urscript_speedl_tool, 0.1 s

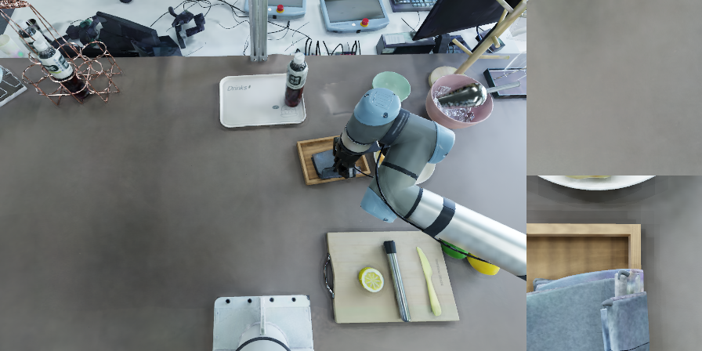R 229 739 312, 0 100 0, 17 0 -99, 9. L -846 582 271, -11 99 -1, 99 11 1, 88. Camera 810, 0 93 36, 100 0 0

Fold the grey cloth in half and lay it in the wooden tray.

speedl(in_tool([0.003, -0.128, -0.020, 0.00, 0.00, 0.00]), a=5) # right
rq_move(254) # right
speedl(in_tool([0.000, 0.000, 0.000, 0.00, 0.00, 0.00]), a=5) # left
rq_move(0) # left
